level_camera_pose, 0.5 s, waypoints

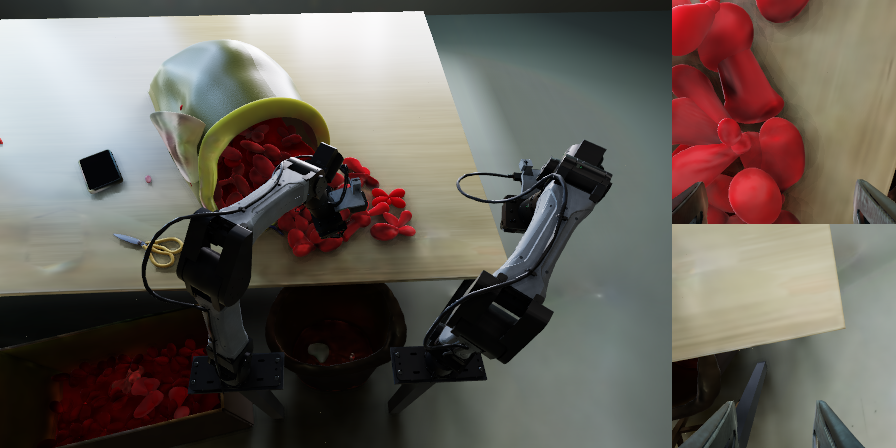R 376 646 425, 4 94 33, 99 0 -13, 38. L -1 769 512, 30 94 17, 29 7 -95, 69. Camera 898, 0 83 55, 100 0 0
R594662356504594533599500487038 L500692378530594517529507405069

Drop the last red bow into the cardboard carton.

R594662356504594533599501487038 L534696390539591513503513401068
